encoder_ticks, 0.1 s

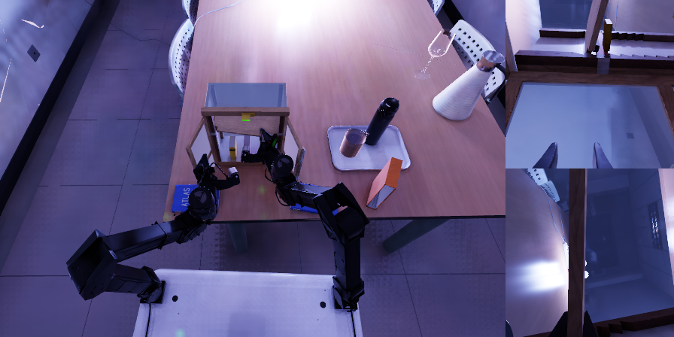R joints 32 115 61 62 12 -82, 501 -39 191, 94 34 9, -2 -21 98, 7. L joints -46 81 38 47 -53 93, 358 138 233, 99 13 0, 0 -1 -100, 23. Camera -100 -38 962, 51 3 -86, 3 -100 -2
2407,3360,2737,2752,2183,1119,7,1525,2970,2485,2584,1450,3107,23

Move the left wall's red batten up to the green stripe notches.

2408,3365,2734,2751,2184,1122,0,1511,2978,2484,2586,1516,3112,24
